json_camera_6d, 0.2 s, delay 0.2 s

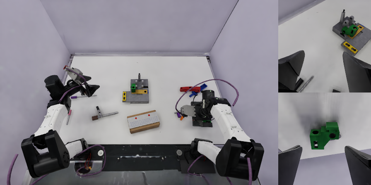R 381 145 828, 9 39 92, 7 -92 38, 84. L -257 -59 783, 69 -53 49, 71 61 -35, 80. Camera 853, 1 -51 -86
{"right": {"position": [0.381, 0.145, 0.828], "rotation": [-0.994, -0.033, 0.106, 0.071, -0.921, 0.383], "gripper": 0.084}, "left": {"position": [-0.257, -0.059, 0.783], "rotation": [0.114, -0.589, -0.800, 0.712, 0.610, -0.348], "gripper": 0.080}}

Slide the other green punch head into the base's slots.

{"right": {"position": [0.390, 0.155, 0.850], "rotation": [-0.992, -0.031, 0.126, 0.078, -0.919, 0.386], "gripper": 0.083}, "left": {"position": [-0.257, -0.059, 0.783], "rotation": [0.112, -0.592, -0.798, 0.708, 0.611, -0.353], "gripper": 0.080}}
